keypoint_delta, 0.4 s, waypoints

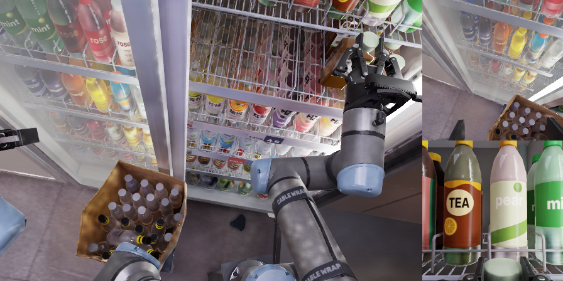R 379 457 445, 19 -15 97, 98 0 -19, 40. L -342 555 233, -9 87 48, 98 -1 21, 88. Camera 695, 9 91 40, 100 -9 0

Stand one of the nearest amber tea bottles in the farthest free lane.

R329499525540499492462499507
